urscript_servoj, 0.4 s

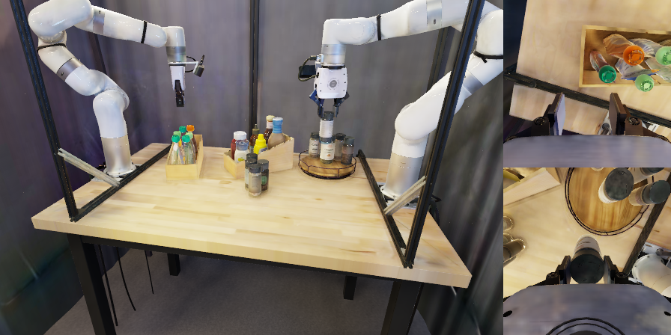R joints -20 -40 4 37 1 77 56, 67 -272 269, 0 -1 -100, 29 -96 1, 43. L joints 17 -42 24 36 16 75 14, 214 345 257, 0 0 -100, -95 -31 0, 49. Camera -1010 -186 502, 91 16 -39, 17 -98 0
servoj([-0.3456, -0.6977, 0.0772, 0.6419, 0.0232, 1.3396, 0.9855]) # right
rq_move(132) # right
servoj([0.2898, -0.7328, 0.4193, 0.6293, 0.2726, 1.3063, 0.2505]) # left
rq_move(115) # left

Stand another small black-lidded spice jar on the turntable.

servoj([-0.4839, -0.8821, -0.1250, 0.5343, -0.1195, 1.4111, 0.8391]) # right
rq_move(255) # right
servoj([0.2897, -0.7318, 0.4193, 0.6293, 0.2726, 1.3061, 0.2505]) # left
rq_move(114) # left
